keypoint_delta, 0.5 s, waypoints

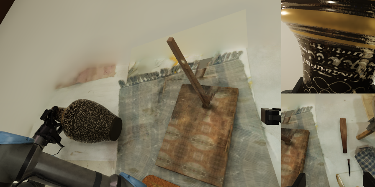R 140 535 198, 10 88 46, 97 1 -23, 88. L -836 857 517, 28 29 91, -7 96 -29, 87. Camera 982, -34 80 49, 92 39 0

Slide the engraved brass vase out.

L486518554587420491579489442
